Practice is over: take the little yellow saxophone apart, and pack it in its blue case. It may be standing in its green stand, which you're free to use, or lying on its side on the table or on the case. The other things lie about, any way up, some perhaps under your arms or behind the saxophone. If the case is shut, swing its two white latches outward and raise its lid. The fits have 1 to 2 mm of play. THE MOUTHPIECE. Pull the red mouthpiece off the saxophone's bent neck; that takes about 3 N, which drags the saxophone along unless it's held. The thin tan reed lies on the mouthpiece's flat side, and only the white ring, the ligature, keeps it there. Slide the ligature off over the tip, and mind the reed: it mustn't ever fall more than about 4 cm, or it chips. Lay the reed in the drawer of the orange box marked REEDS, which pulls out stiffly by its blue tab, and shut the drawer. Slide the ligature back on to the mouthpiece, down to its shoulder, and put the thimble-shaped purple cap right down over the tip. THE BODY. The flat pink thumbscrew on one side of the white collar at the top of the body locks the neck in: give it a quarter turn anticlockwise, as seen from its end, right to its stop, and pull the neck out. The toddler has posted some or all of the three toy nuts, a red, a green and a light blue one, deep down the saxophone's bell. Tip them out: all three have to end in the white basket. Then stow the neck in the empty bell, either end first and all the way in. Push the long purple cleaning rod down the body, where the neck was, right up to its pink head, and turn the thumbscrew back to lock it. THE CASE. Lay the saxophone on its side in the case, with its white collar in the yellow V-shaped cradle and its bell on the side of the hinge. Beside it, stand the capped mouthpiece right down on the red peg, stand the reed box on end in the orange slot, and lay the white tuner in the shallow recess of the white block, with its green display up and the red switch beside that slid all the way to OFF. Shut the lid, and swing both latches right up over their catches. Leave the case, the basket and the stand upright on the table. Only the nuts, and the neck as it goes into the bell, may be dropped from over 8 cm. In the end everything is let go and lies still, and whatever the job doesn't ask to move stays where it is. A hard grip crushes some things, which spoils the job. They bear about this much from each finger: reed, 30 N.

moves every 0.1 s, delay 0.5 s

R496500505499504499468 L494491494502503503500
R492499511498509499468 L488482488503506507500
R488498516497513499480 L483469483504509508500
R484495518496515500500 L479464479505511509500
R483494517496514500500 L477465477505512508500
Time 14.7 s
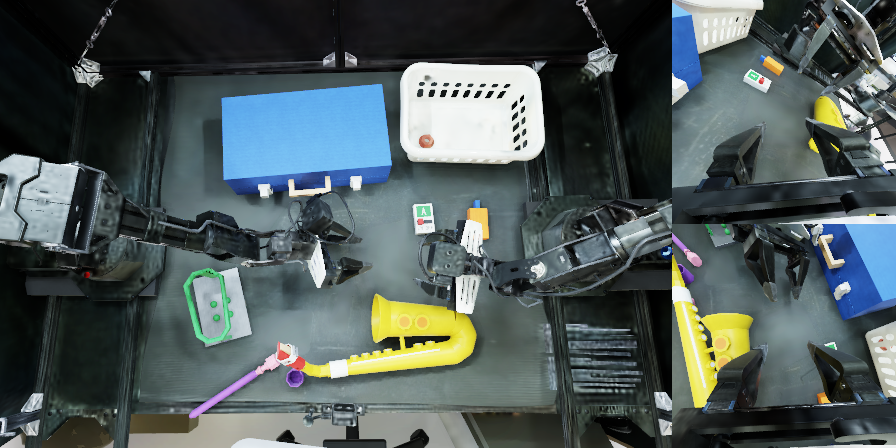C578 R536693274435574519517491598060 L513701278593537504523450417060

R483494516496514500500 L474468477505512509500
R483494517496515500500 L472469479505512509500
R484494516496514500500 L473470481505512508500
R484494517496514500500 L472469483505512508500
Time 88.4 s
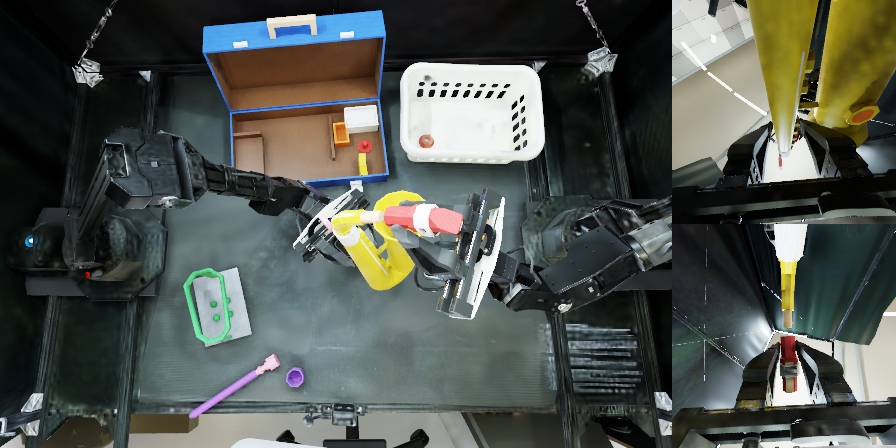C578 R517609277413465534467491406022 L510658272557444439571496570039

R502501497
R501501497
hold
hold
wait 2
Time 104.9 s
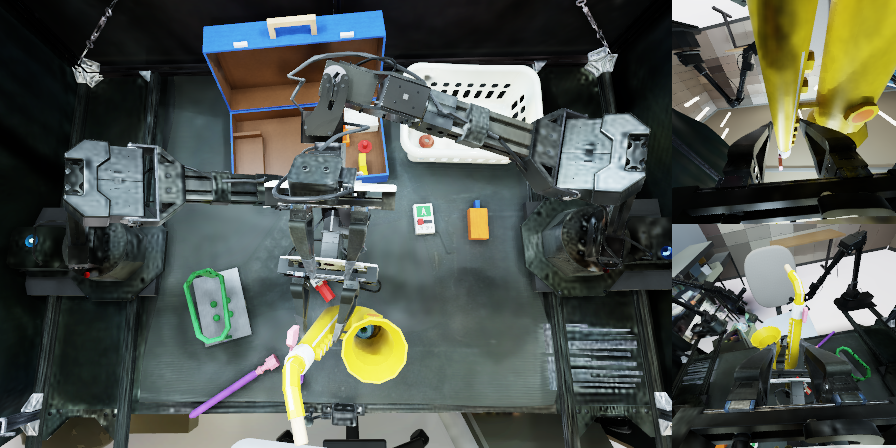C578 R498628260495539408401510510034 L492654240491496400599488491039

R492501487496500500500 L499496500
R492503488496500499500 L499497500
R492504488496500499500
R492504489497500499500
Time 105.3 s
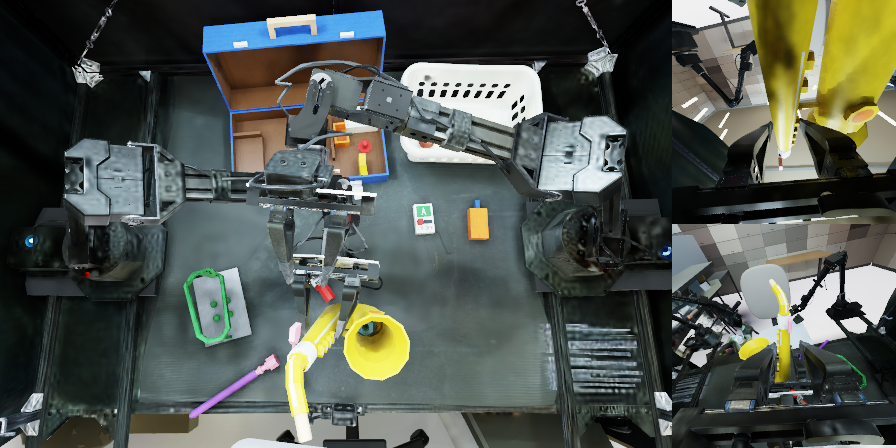C578 R491627258490528405402511514034 L493654241492496400599487493039

R495504490
R496504493
R497503494
R497503495
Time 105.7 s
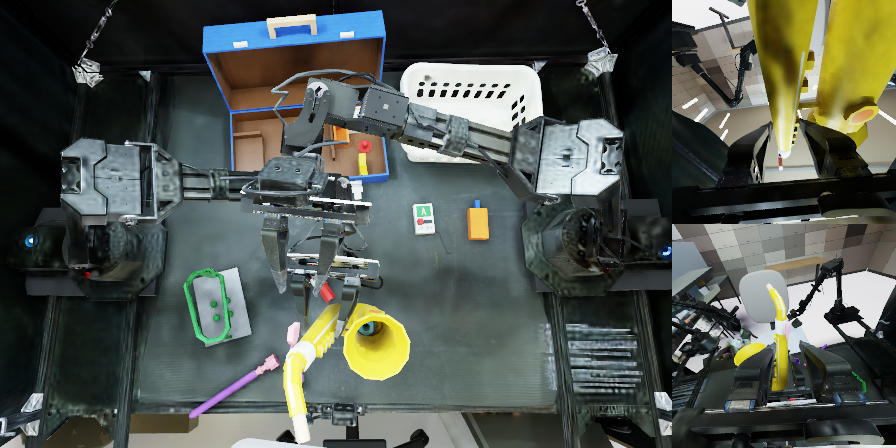C578 R489626255488525404402510515034 L493653241492496400599486493039

R497502495
R497502495
R498501496
R499499497
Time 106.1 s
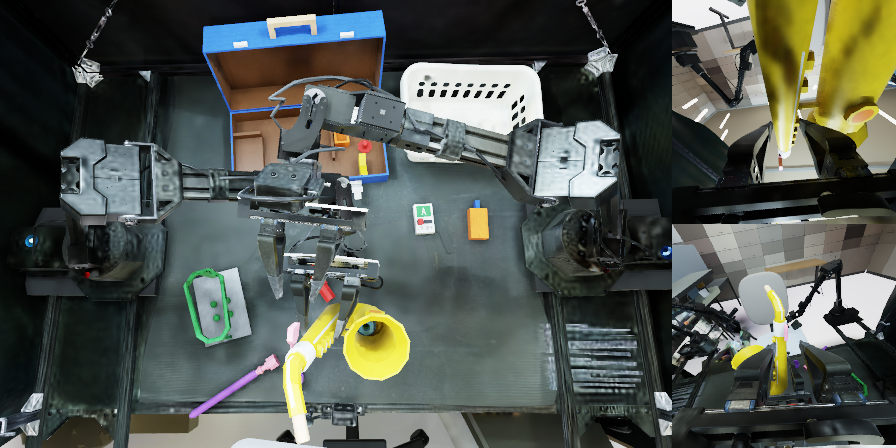C578 R488626254488524404402510515034 L493652241492496400599486493039

hold
hold
hold
hold
R501501492500501500490
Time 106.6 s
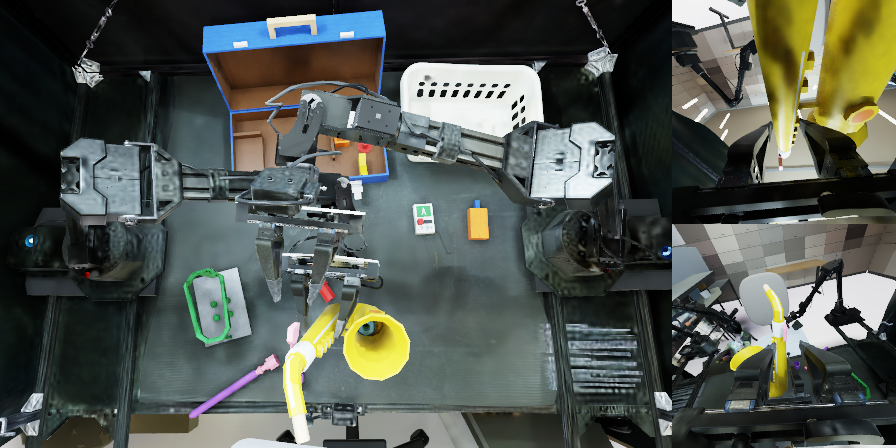C578 R487627253489523403402511514034 L493652241492496400599486493039

R501502486500501499490
R501503483500502499494
R504500485
R503499489
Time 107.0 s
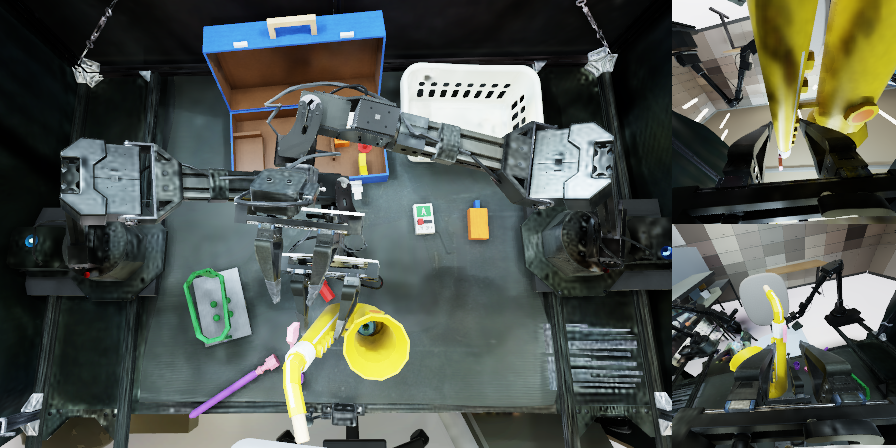C578 R487627253489523403402511514034 L493652241492496400599486493039

R502499492
R502500492
R502500491
R503499491
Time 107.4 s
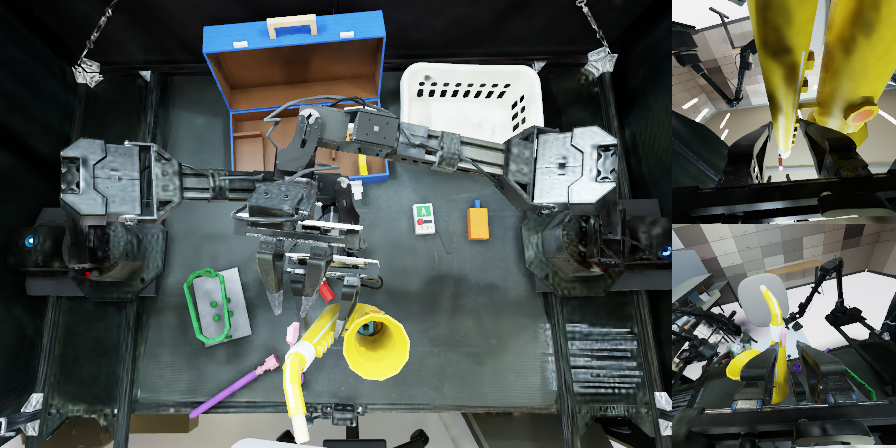C578 R486629249487522403402513516025 L493652241492496400599486493039

R503499491
R503498494
R503498498
R504497500
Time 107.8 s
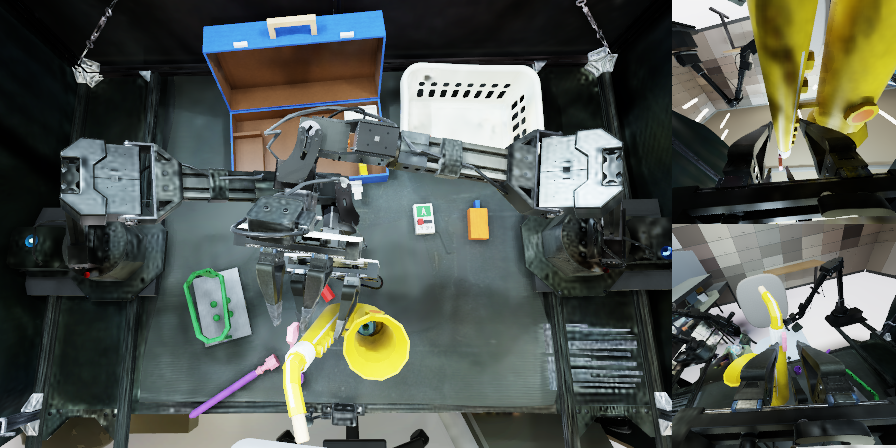C578 R486629246487522403402513517025 L493652241492496400599486493039

R503498501
R503498500
R503498500
R503498500
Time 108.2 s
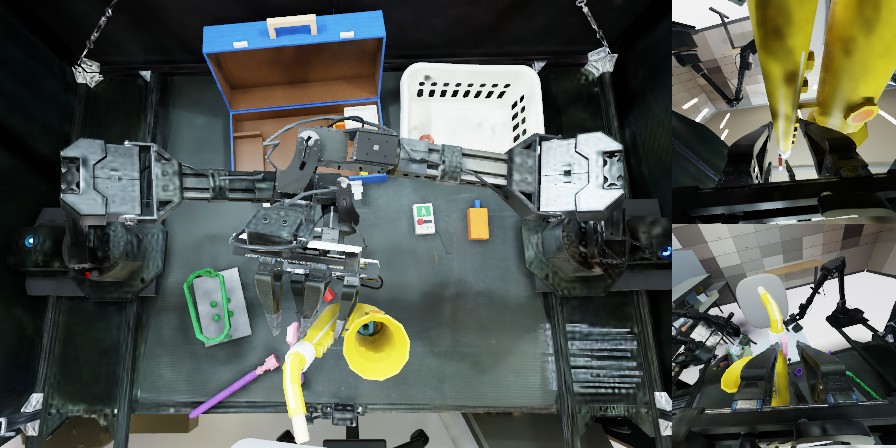C578 R486630243487522403402513516025 L493652241492496400599486493039

R502499500
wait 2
R500500500500500500475
R500500501500500500475
R500500500500500499488
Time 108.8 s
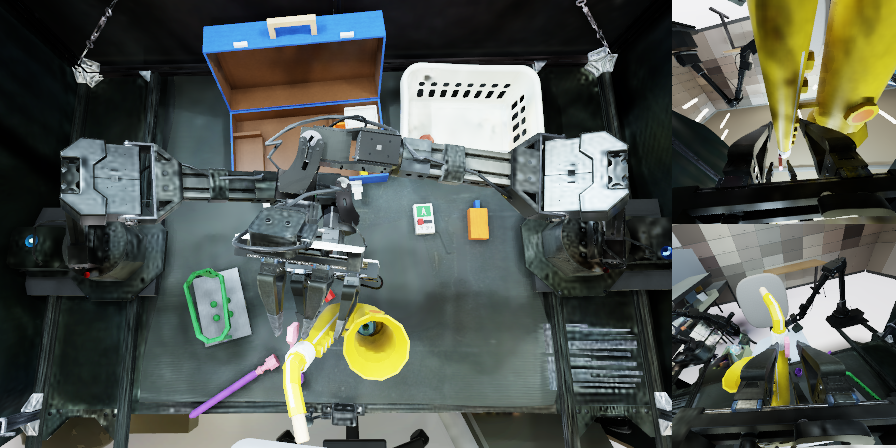C578 R486629243487523404402512516025 L493652241492496400599486493039

R500500500500500500494
R500500500500500500495
R500500501500500500495
hold
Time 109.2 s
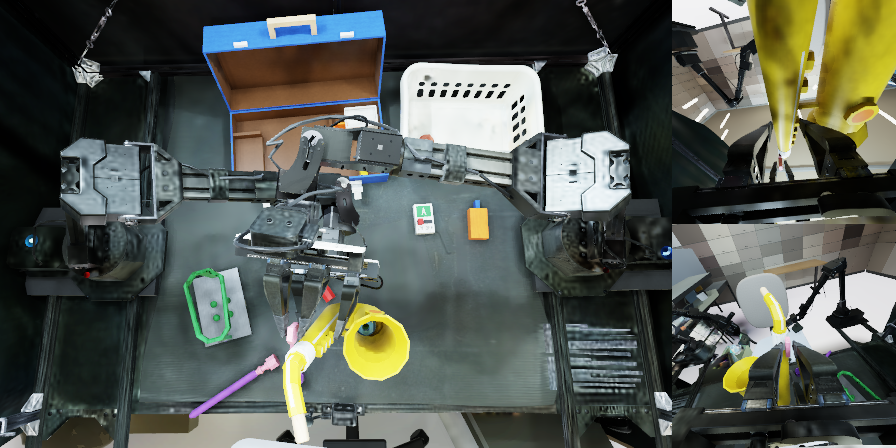C578 R486629243487523404402512516013 L493652241492496400599486493039

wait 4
R499500500502496515495
R499500501504493531495
R500500500506491540495
R500500500506491541495
R499500500506491540495
R499499500506491540495
R499500500506491540495
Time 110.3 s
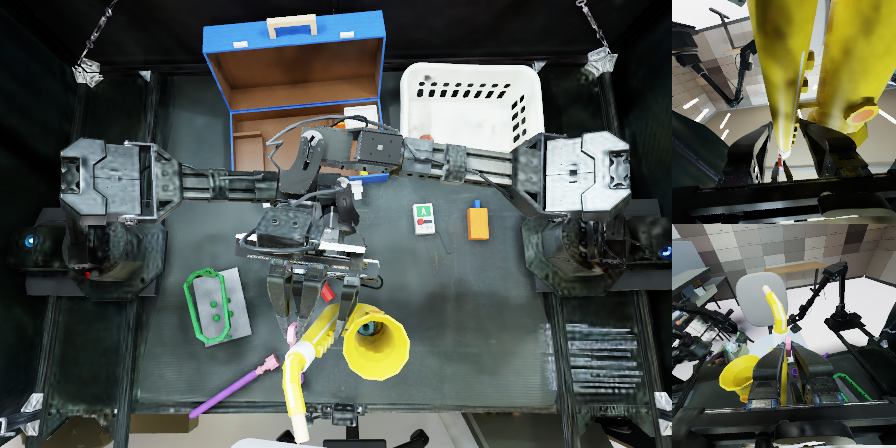C578 R487629243487523403401501513007 L493652241492496400599486493039

R500501500505491541495
R500500500505491541495
R499501500505491540495
R499500501505491540495
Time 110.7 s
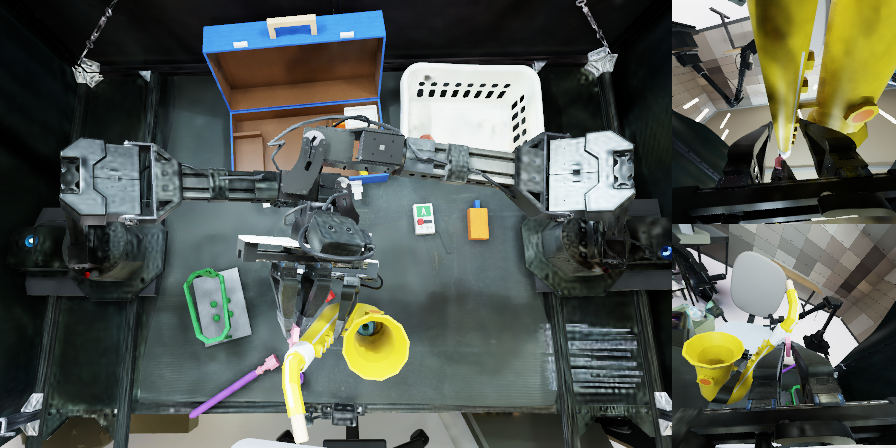C578 R486629243487523403414449499007 L493652241492496400599486493039

R499500500505491540495
R499500500503494524495
R499500500501498509494
R499500501500500503494
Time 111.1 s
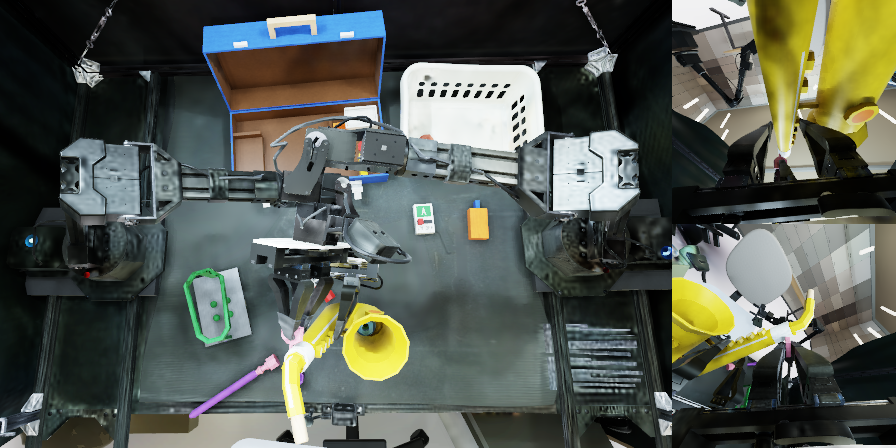C578 R486629243488523403454412485006 L493652241492496400599486493039

hold
hold
hold
hold
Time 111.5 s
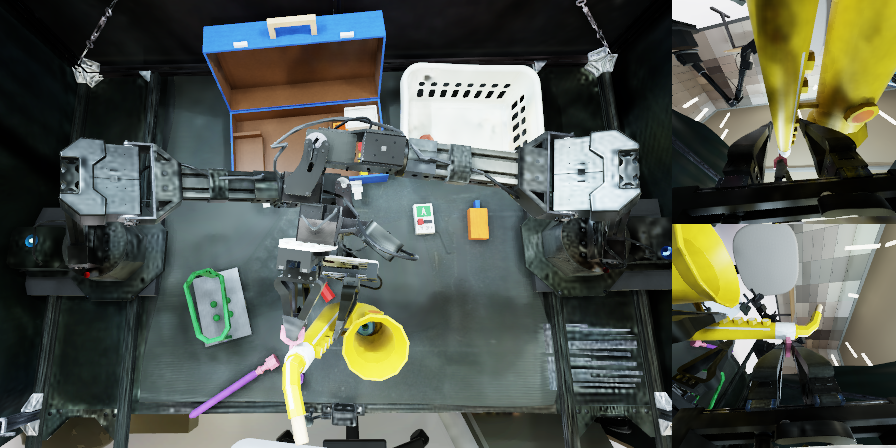C578 R486629243488522403492403478007 L493652240492496400599487492039

hold
hold
hold
hold
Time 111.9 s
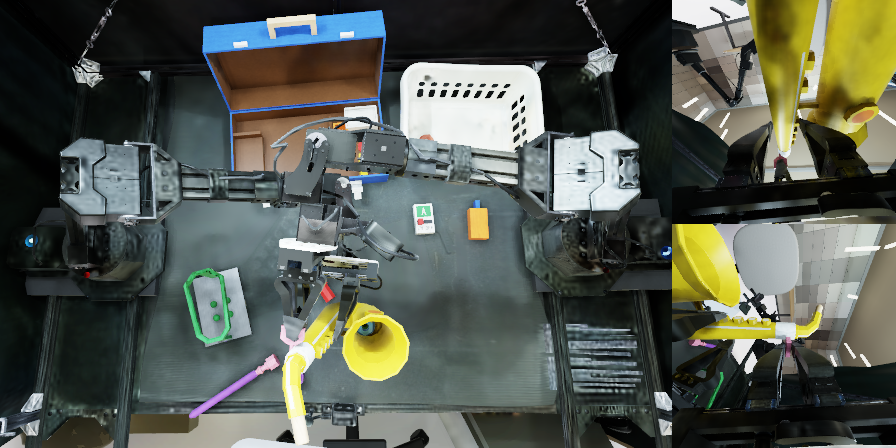C578 R486629243488522403493403478007 L493652240492496400599487492039

hold
hold
hold
R499500501500500500518
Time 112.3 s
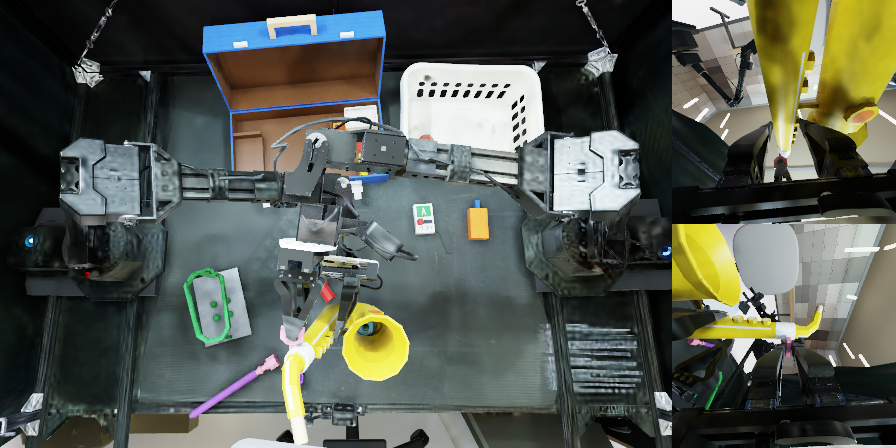C578 R486629243488522403494403478007 L493652240492496400599487492039

R500500500500500500518
R500500500500500499513
L499501498
L499501498
L499501498
L499500498
L499500498
hold
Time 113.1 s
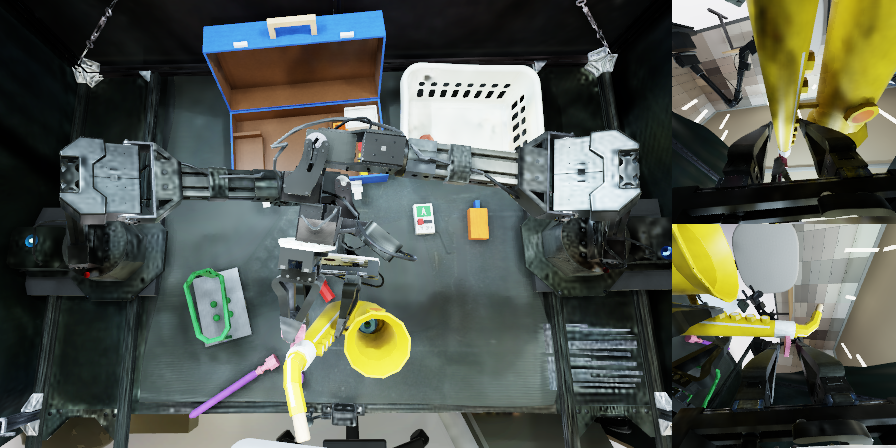C578 R486629243487522403496402479023 L493652241493496400599486494039

R501498508
R502496517 L499501498
R506494524505502501500
R509494527509504501500
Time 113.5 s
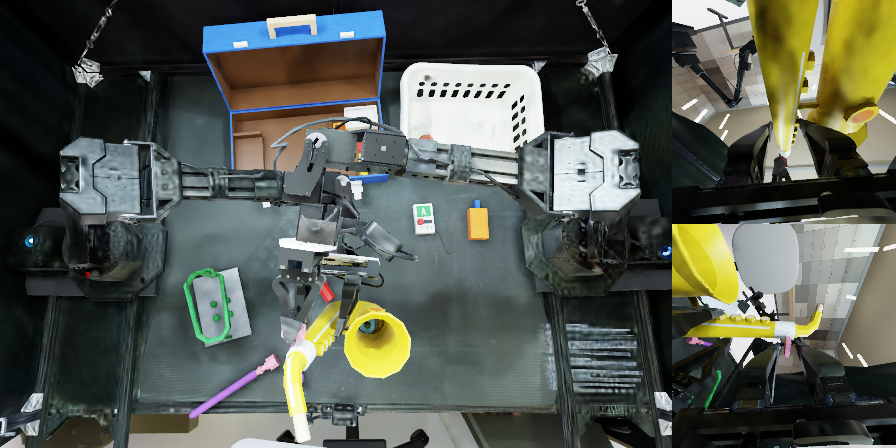C578 R486629243488522403495402479023 L493652241493496400599486494039

R516491517515506503500
R522491507519507503500
R527493497521507503500 L504506493498498497490
R529495493522507502500 L507512486497495493490
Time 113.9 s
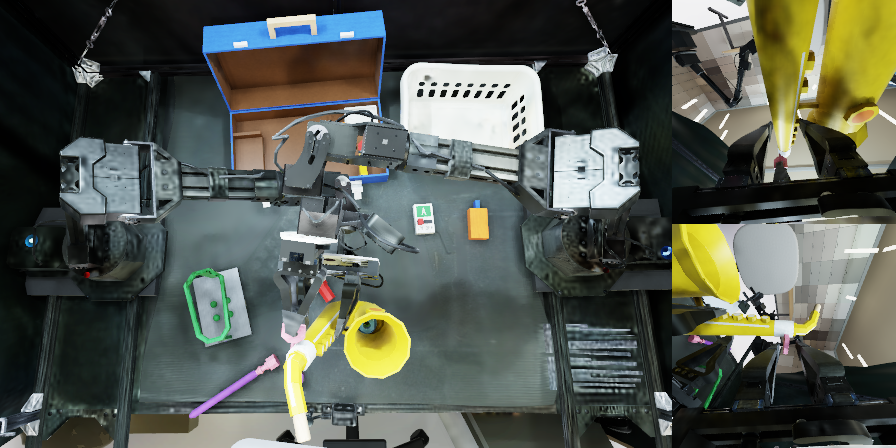C578 R487628245488522403495403478023 L493652241493496400599486494039

R531497487522506502500 L511519477495492490490
R531497486521506502500 L514524471494489489490
R522501489515504501500 L510519478495491493490
R523502489515505501500 L513519478495489493490
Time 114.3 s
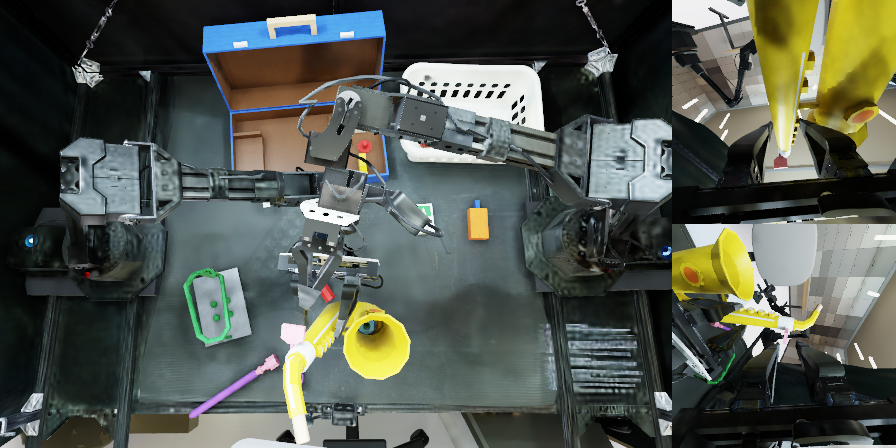C578 R492624253479539410496408461023 L493652241493496400599486493039

R527502488518506501500 L517521478495486492490
R521502489513503501500 L513517484496489495490
R523502486514503501500 L514514483496488496490
R525505489518506500500 L519514483495484496490
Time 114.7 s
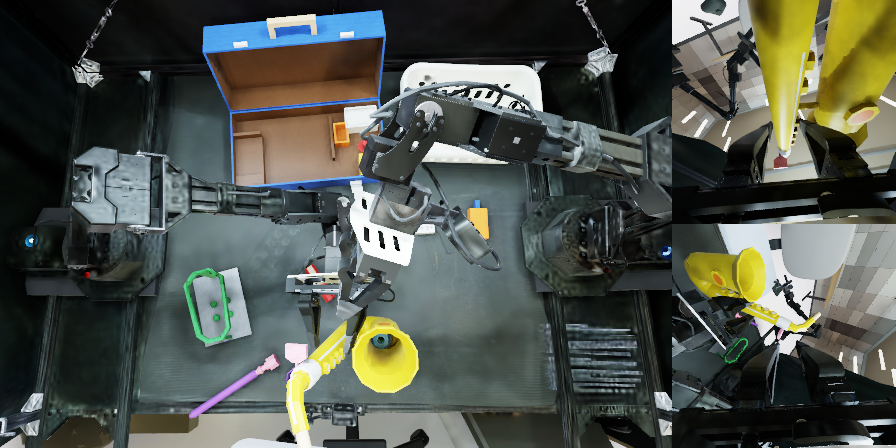C578 R502620251470559425496420440023 L497658233501492400596473503039

R531501484522506501500 L525514485493481497490
R533500481523505502500 L526512487493480500490
R531503484523506502500 L527507493491480502490
R529504486524506502500 L529503499490480504490
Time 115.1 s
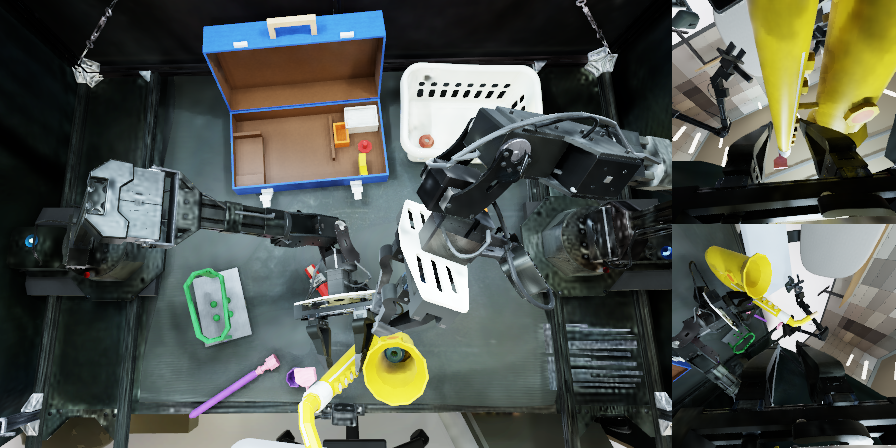C578 R510617247464568437495431428023 L501664227512487401593465515039

R525507488525506502500 L528498505489482505490
R522508488525506502500 L528496510489482506490
R514511490522505503500 L527493514488484506490
R507514491520505503500 L526491517486484506490
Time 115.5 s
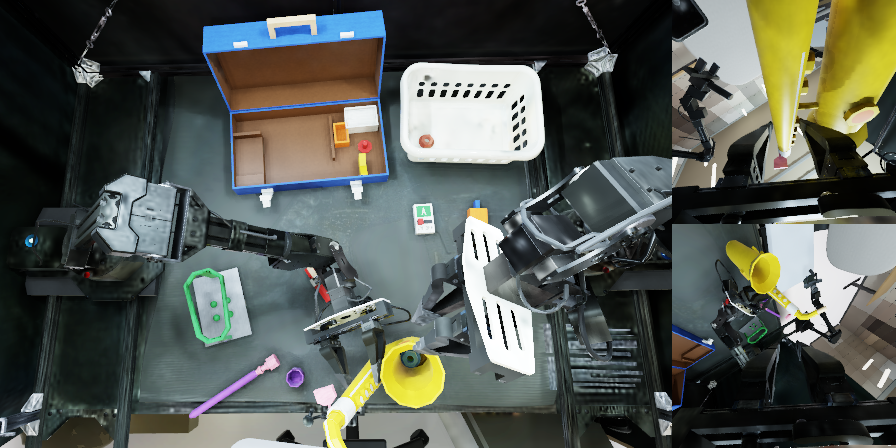C578 R522614243456580459488450414023 L510668221533479408584463539039

R500514494514503501500 L522490518486487506490
R497515496509500499500 L518489517487489505490
R495512497506499498500 L514491515489492504490
R495512497504499498500 L508494509493495502490
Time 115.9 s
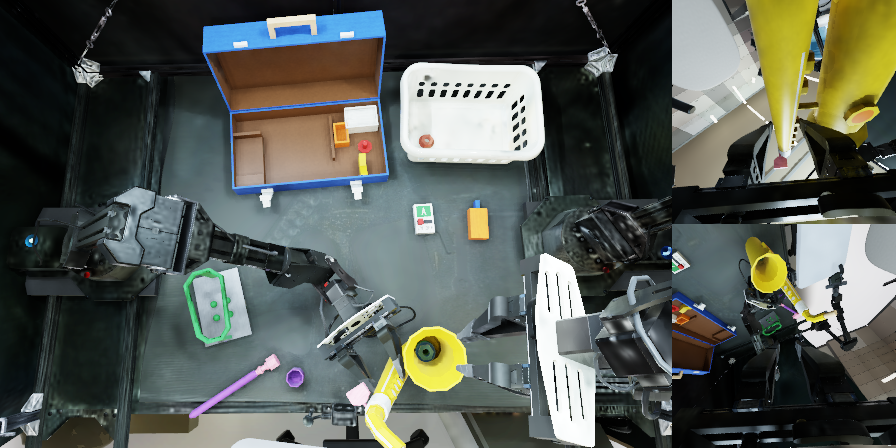C578 R533614239451586485482473406023 L521667223553470421575474561039

R495511497504499498500 L506494506495497502490
R496510497504499499500 L506493507495497501490
R496508498503499499500 L506492507495497501490
R498506498 L505492507495497500490
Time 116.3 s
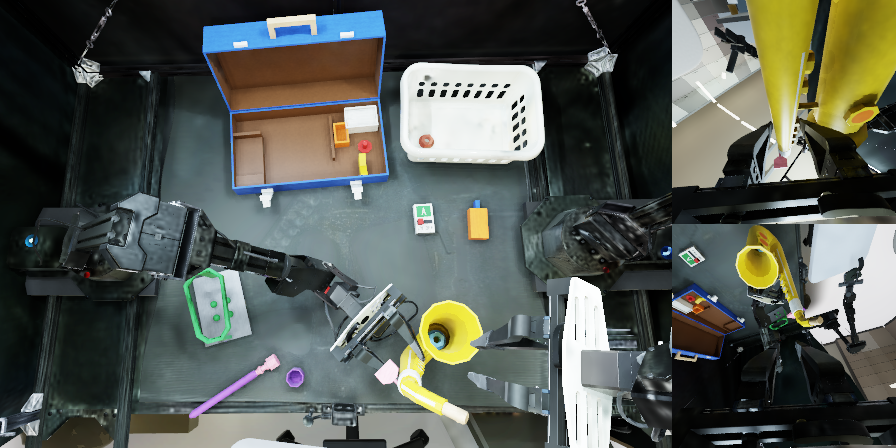C578 R535615238447585496479483404023 L528664228566463435566488574039

R500504498 L504492506495498500490
R500501498 L504492505495498500490
L504491505495498500490
L503493503497499500490
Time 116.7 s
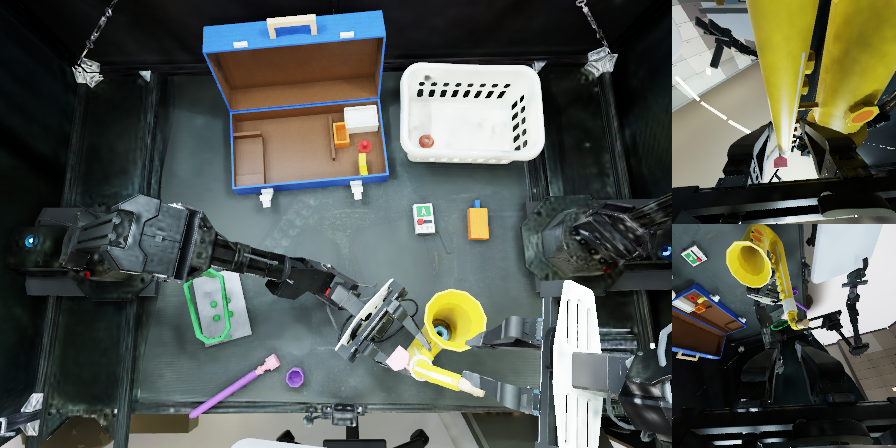C578 R534616238448585498478485404023 L531663232571461442562496578039

L501494501
L500495499
L499495500
L499495499
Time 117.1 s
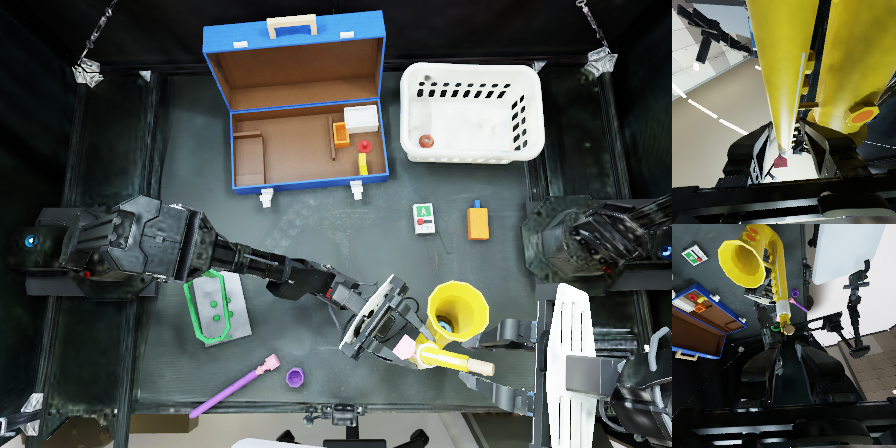C578 R534618238449586499479486403023 L533662234574459447559501581039

L499495499
L499495499
L499495499
L499496499
L499497500
L499497500
L500497500
L500497500
L500497500
L500498500
L500498500
L500498500
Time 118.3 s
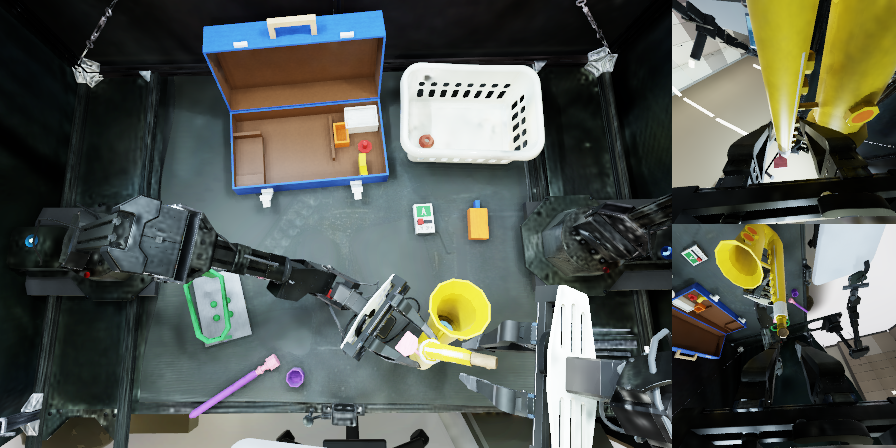C578 R534618238449586499479487403023 L533661235574457449558504581039

L500498500
L500498500
L500498500
L500498500
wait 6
R500505503502501498508
R498510506504501497508
R495515505503501497505
R492518504
R491519504
R494514504
R495513504
R495512503
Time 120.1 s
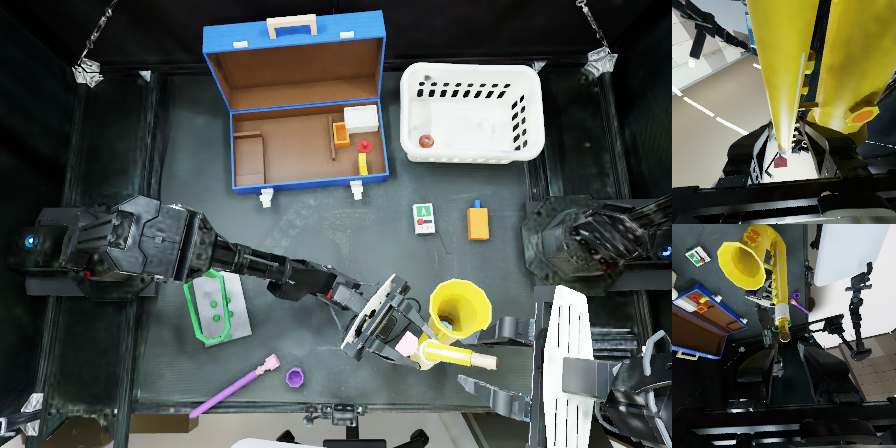C578 R534619238450587501479489403031 L533660235574457448558503581039

R495512504
R495512504
R496512504
R496512503
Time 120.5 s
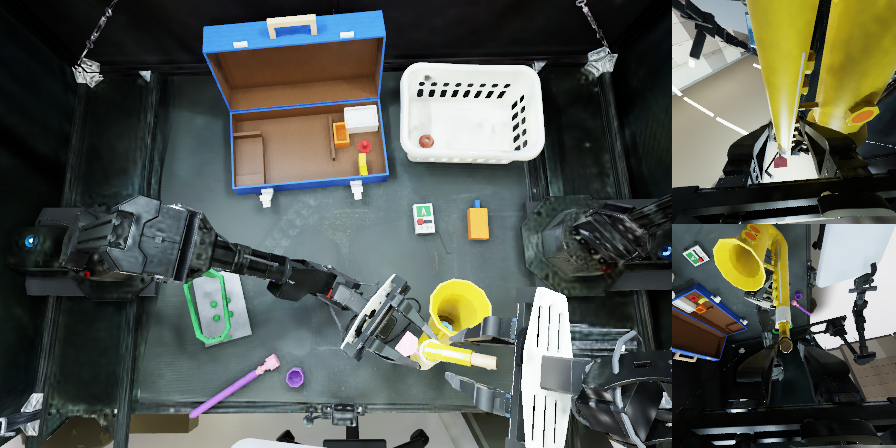C578 R531623238450587502478490403031 L533660235574457448558503581039

R496509504
R498507503
R498506503
R499505504
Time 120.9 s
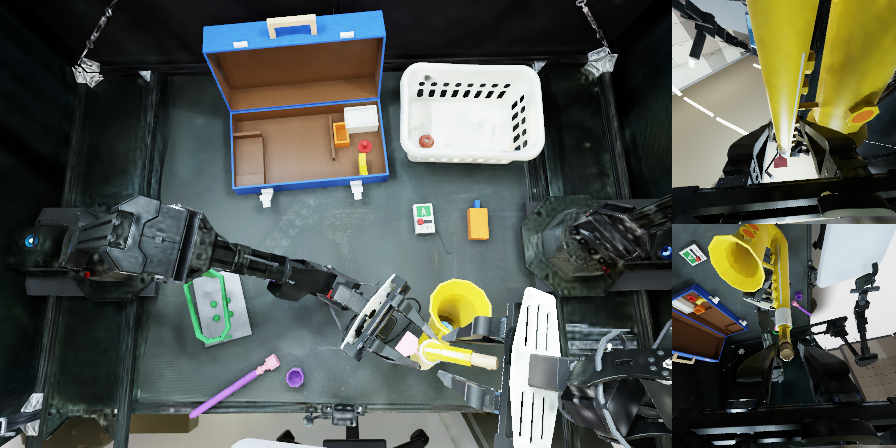C578 R530626238450587502478490403031 L533660235574457448558503581039

R499504504
R500504503
R500504504
R500503503
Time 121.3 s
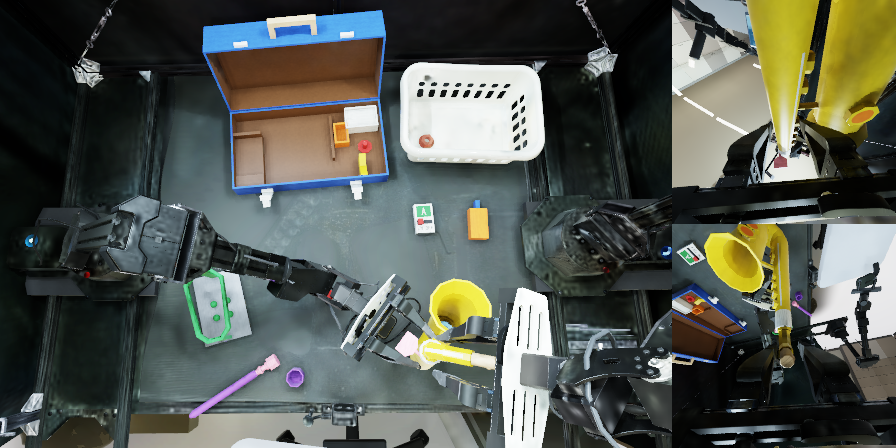C578 R529628238450587502478490403031 L533660235574457448558503581039

R500502502
hold
hold
hold
hold
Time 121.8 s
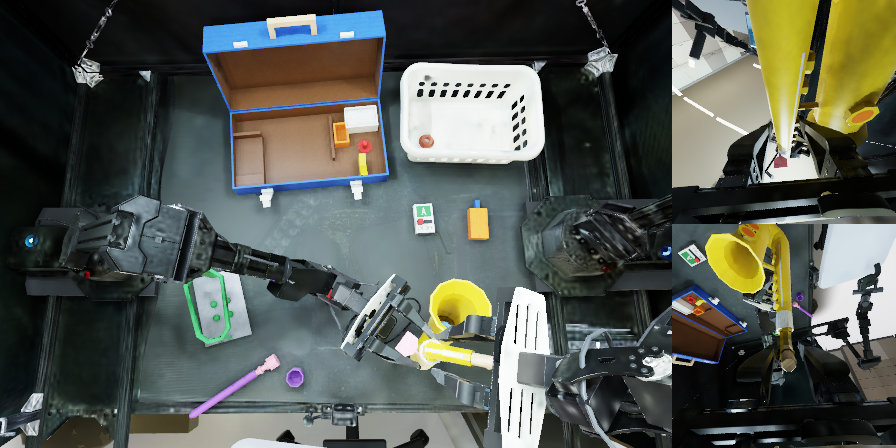C578 R529629239451587502478490403031 L533660235574457448558503581039

hold
hold
hold
hold
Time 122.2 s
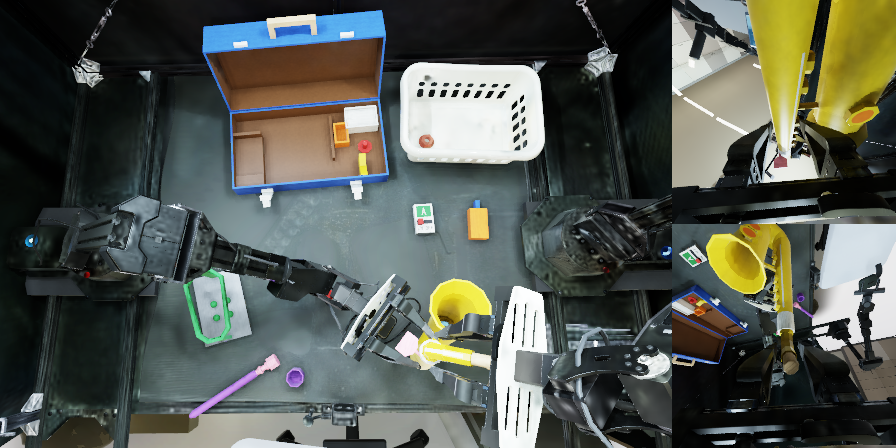C578 R529629239451587503478490403031 L533660235574457448558503581039

hold
hold
R500499499500500500469
R500499499500500501469
R499499500500500501482
R500499500500500500483
R500500500501500500483
R500500500500500500483
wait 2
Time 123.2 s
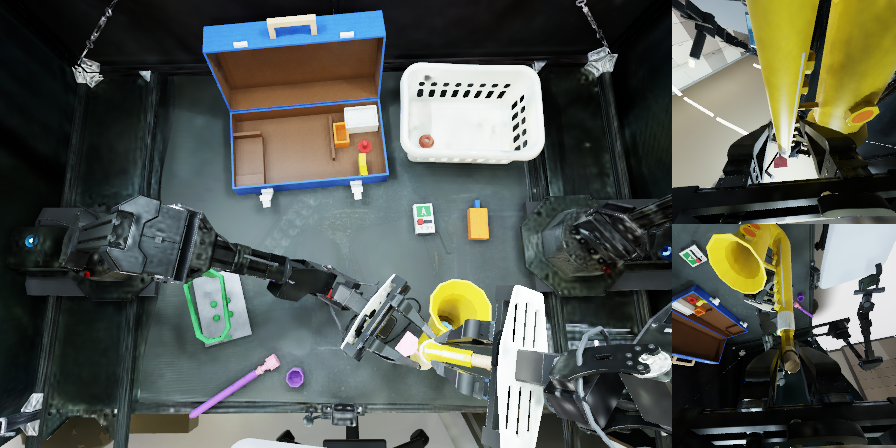C578 R529629239451587502478490403018 L533660235574457448558503581039

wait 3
R499497500
R499493500
R498489501
R497486502
R497485502
R497484503
R496485503
R496485503
R496490502
R497495501
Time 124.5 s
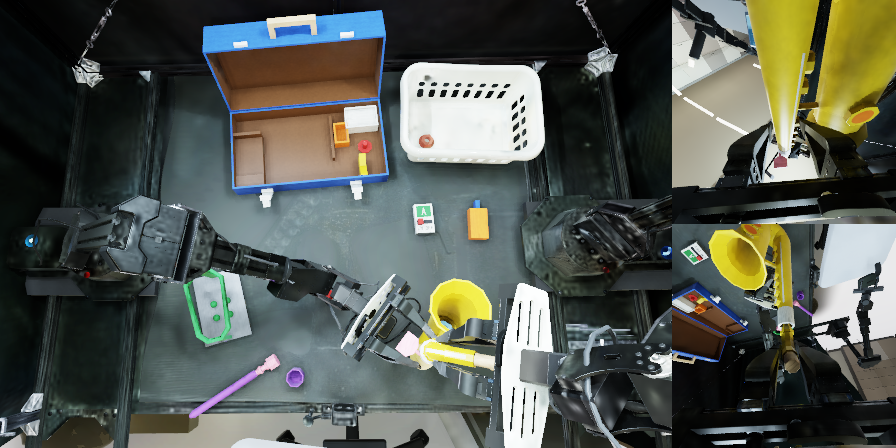C578 R529626240451587503478491403018 L533660235574457449558504581039

R498498500
R498498500
R498499499
hold
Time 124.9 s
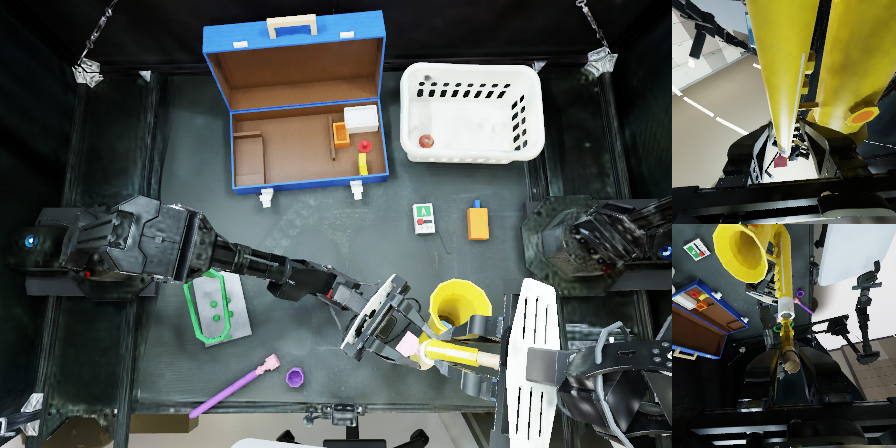C578 R528621240451587503478491403018 L533660235574457449558504581039

hold
hold
hold
R499492502 L509497495498500504490
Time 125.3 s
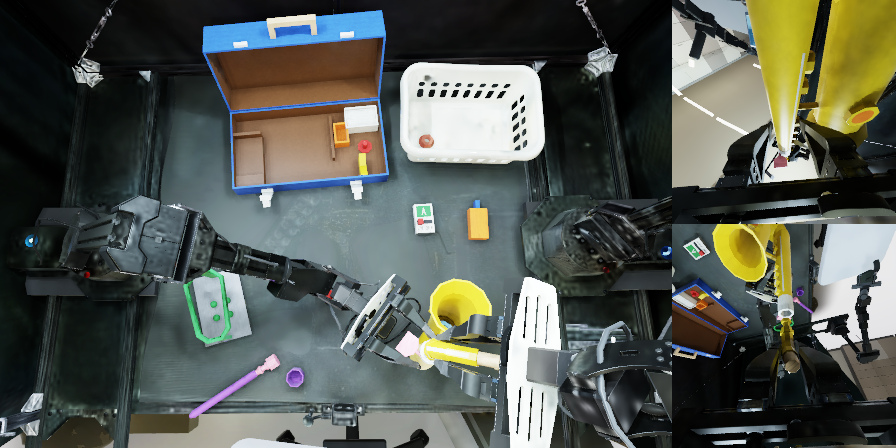C578 R528620240451587502478490403018 L533660235574457449558504581039

R498485503 L519493490496500509490
R499488502 L528487486493501514490
R500494501 L532481484491501517490
L523483488493501511490
L523481495490500510490
L526478500486500512490
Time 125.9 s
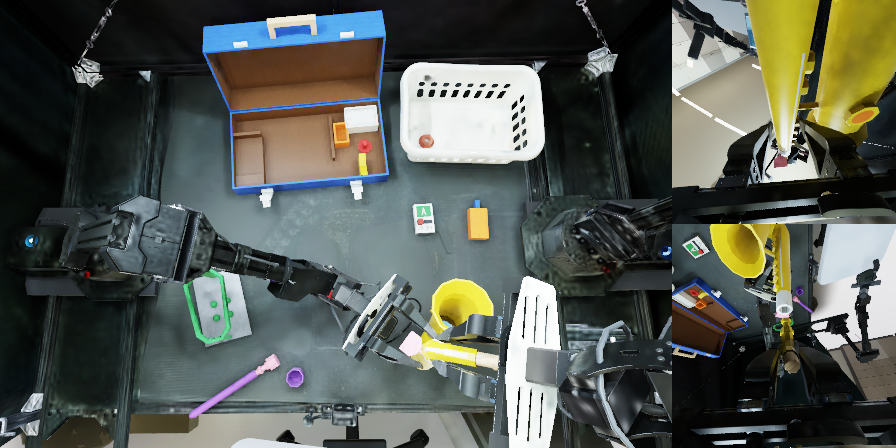C578 R527619241451587502478490403018 L535660235576459449558506581039

L528476506482500513490
L526474511481500512490
L524475518479501509490
L523475526478501507490
